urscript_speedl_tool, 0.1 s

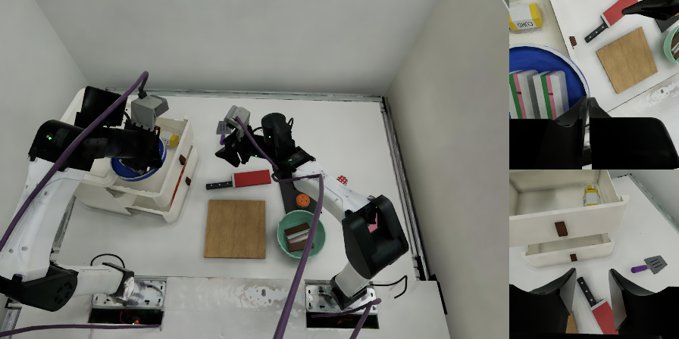R -75 723 456, -89 27 37, 39 1 92, 40. L -221 634 360, 39 80 46, 87 -15 -47, 4. Camera 963, 2 88 47, 100 -2 0

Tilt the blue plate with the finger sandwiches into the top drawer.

speedl(in_tool([0.000, 0.000, 0.000, -0.01, 0.02, -0.01]), a=5) # right
rq_move(142) # right
speedl(in_tool([-0.028, 0.016, 0.051, -0.06, -0.08, 0.04]), a=5) # left
rq_move(255) # left
